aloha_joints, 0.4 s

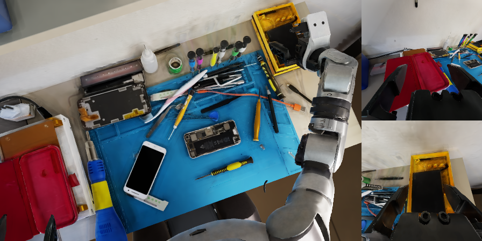R joints -40 -40 -24 45 1 47 46, 363 -339 50, 70 17 -69, 2 -98 -22, 73. L joints 14 17 74 -39 -18 48 -83, 162 278 166, 90 -35 -28, -34 -94 6, 81. Camera 131 -5 867, 16 -6 -99, -32 -95 0
[0.247, 0.294, 1.287, -0.679, -0.322, 0.837, -1.440, 1.00, -0.702, -0.699, -0.426, 0.778, 0.013, 0.817, 0.803, 0.89]

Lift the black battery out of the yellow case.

[0.247, 0.294, 1.287, -0.679, -0.322, 0.837, -1.440, 1.00, -0.701, -0.715, -0.425, 0.711, 0.018, 0.888, 0.814, 0.89]
